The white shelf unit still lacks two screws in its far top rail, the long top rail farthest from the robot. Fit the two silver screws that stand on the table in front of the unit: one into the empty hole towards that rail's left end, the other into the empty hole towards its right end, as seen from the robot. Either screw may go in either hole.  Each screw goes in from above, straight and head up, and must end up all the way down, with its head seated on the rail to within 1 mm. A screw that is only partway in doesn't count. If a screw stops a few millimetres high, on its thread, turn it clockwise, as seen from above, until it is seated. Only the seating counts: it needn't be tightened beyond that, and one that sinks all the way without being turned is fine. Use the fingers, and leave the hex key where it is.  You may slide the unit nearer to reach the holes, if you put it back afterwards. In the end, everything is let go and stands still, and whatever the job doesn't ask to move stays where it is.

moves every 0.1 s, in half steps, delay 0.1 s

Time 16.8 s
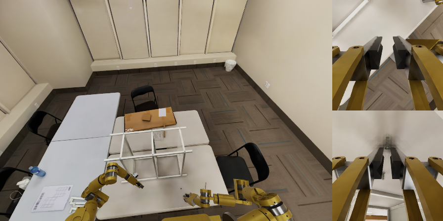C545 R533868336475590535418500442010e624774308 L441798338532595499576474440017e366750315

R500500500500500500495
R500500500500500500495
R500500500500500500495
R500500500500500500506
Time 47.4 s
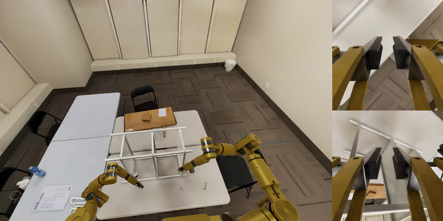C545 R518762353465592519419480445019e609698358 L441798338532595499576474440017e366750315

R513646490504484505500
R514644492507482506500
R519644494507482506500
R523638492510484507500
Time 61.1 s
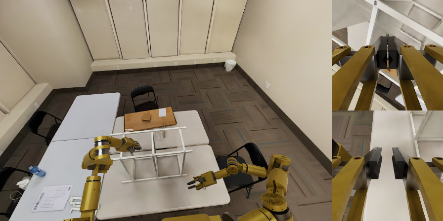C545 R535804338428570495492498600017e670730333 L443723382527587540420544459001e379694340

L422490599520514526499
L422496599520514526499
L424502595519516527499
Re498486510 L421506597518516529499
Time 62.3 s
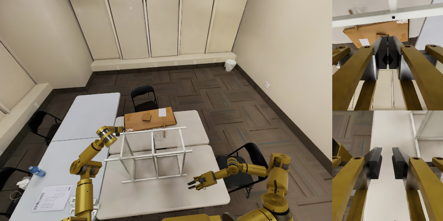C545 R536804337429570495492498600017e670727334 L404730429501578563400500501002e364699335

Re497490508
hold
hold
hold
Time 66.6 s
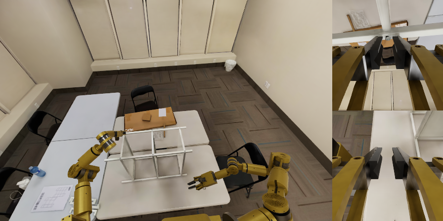C545 R536804337429570495492498600017e670726335 L401739427500578563400500501017e359705332

hold
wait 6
L501496502500490500500
L499490503500480500500
L504492505503468501500
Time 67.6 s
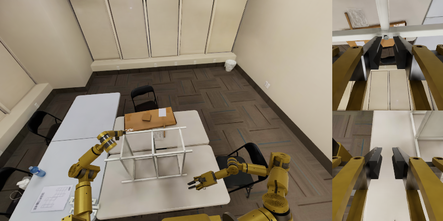C545 R536804337429570495492498600017e670726335 L400739427497578563400501495018e362705333

L502496505503456501500
L508498503501460502500
L511496504501464502500
L508498503501470502500
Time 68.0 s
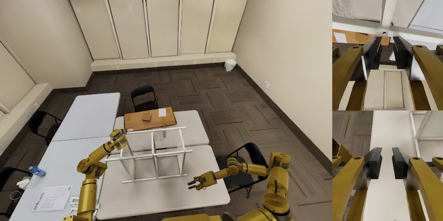C545 R536804337429570495492498600017e670726335 L399738428478577560406501465018e374701338

L508498503500476500500
L507498501500488500500
L504498500
hold
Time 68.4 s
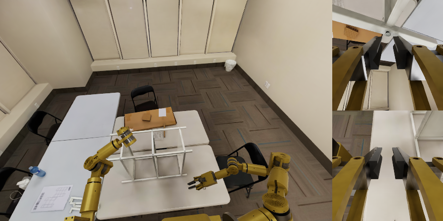C545 R536804337429570495492498600017e670726335 L400738428469577556413500452018e383699340

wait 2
L500502500
L502504499
L502506499
L499506498
L499506498
L502506499
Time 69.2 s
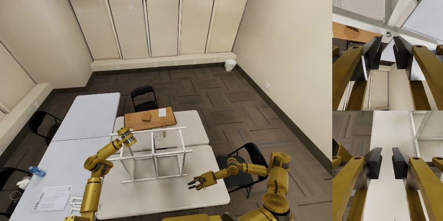C545 R536804337429570495492498600017e670726335 L401738428469577556412500452018e383699340

L500506500
L500504500
L500504500
L499506498
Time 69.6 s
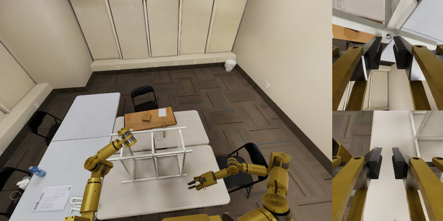C545 R536804337429570495492498600017e670726335 L401739428469577556413500452018e383699340

L499506498
L500506500
L500500500
L500500500
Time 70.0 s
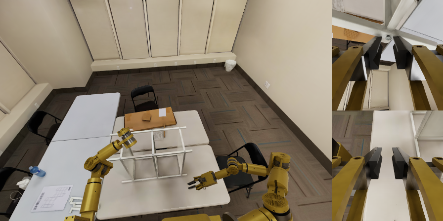C545 R536804337429570495492498600017e670726335 L401740428469577556413500452018e383700340

L500500500
L502498499
hold
L500498500
L499498498
hold
L499500498
hold
hold
hold
hold
hold
hold
L499500503
L497500503
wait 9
L500500500500500500495
L500500500500500500495
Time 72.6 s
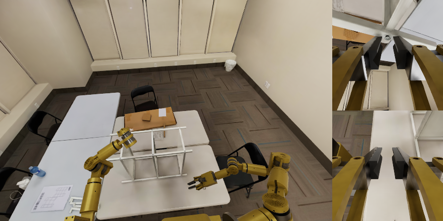C545 R536804337429570495492498600017e670726335 L400740428469577556413500451018e383700340

L500500500500500500495
L500500500500500500495
L500500500500500500495
L500500500500500500495
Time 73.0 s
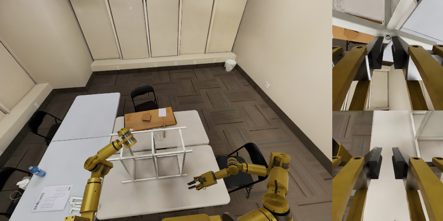C545 R536804337429570495492498600017e670726335 L400740428469577556413500452012e383700340

L500500500500500500495
L500500500500500500495
L500500500500500500495
L500500500500500500495
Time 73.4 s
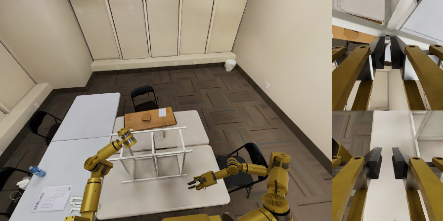C545 R536804337429570495492498600017e670726335 L400740428469577556413500452008e383700340

L500500500500500500495
L500500500500500500507
hold
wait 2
L501500502500512500500
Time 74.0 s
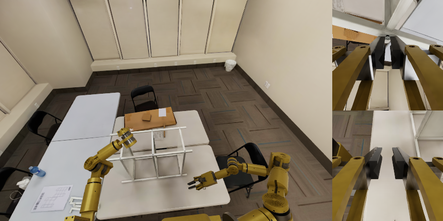C545 R536804337429570495492498600017e670726335 L400740428469577556413500452008e382700340

L503500501500526500500
L497500499502528499500
L493500499500528500500
L493502499500528500500
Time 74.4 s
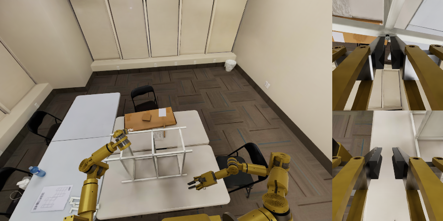C545 R536804337429570495492498600017e670726335 L401739428479576561405499468008e374702338

L496500500501528497500
L493502499499526498500
L494500501500526500500
L496500500500528500500
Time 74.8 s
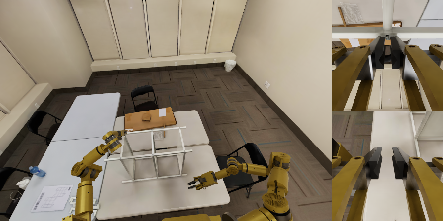C545 R536804337429570495492498600017e670726335 L401739428493577564401500490008e363704334

L495502498500528500500
L496500500499526498500
L496502500499526498500
L496500500499528498500
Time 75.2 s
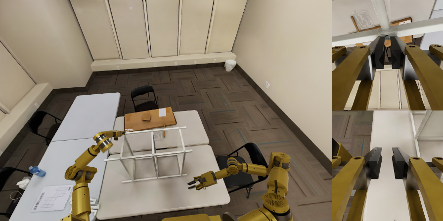C545 R536804337429570495492498600017e670726335 L401740428508577564401499513008e355706329

L497500499499528498500
L496500500500526500500
L498500501500526500500
L496500502499514498500
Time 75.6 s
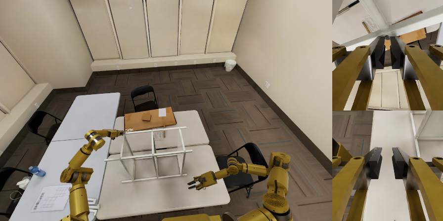C545 R536804337429570495492498600017e670726335 L402740428521577560406499534008e350707326

L496500500e488492492
Le491494495
L496498500
hold
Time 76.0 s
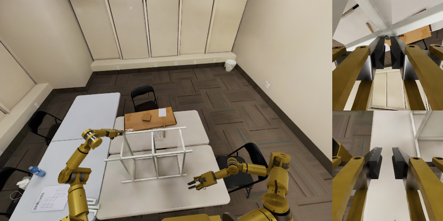C545 R536804337429570495492498600017e670726335 L402740428525577559407501538008e348706325

hold
L500500500500500500514
L500500500500500500512
L500500500500500500509
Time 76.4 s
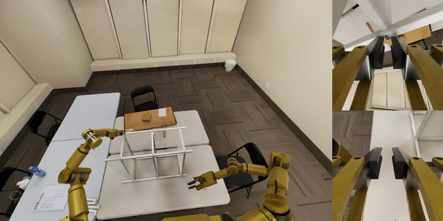C545 R536804337429570495492498600017e670726335 L402739428525577559407501538014e348706325

hold
hold
hold
hold
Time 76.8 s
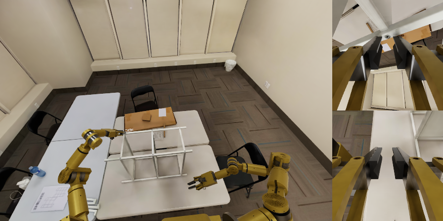C545 R536804337429570495492498600017e670726335 L402739428525577559407501538018e348705325

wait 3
L500484500
L498466501
L497444493
L494432483
L493434479e490458493
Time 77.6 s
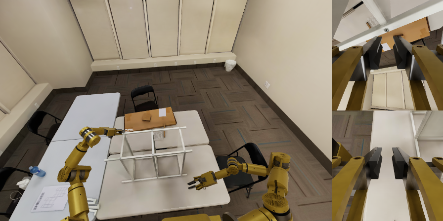C545 R536804337429570495492498600017e670726335 L401732426524577558407501538018e349701326

L493442479e487460491
L489456485
L493466490
L498484495
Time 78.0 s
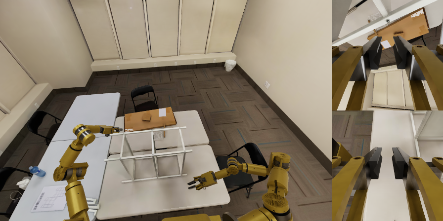C545 R536804337429570495492498600017e670726335 L400722422525577559408500538018e348695325

L500494500
hold
hold
hold
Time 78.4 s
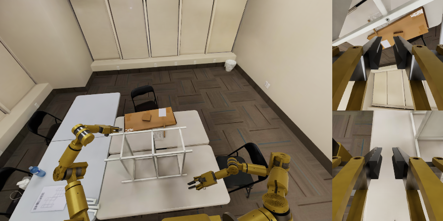C545 R536804337429570495492498600017e670726335 L400721422525577559408500538018e348694325

hold
hold
hold
hold
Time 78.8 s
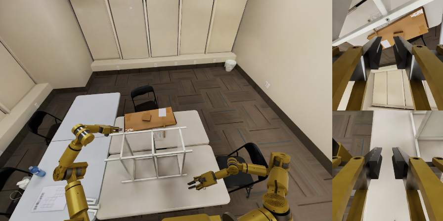C545 R536804337429570495492498600017e670726335 L400721422525577559408500538018e348694325

hold
hold
hold
hold
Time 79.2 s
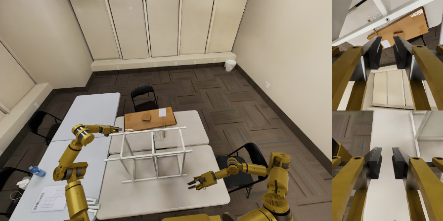C545 R536804337429570495492498600017e670726335 L400721422525577559408500538018e348694325

hold
hold
hold
hold
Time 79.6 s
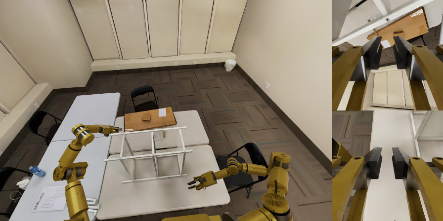C545 R536804337429570495492498600017e670726335 L400721422525577559408500538018e348694325

done
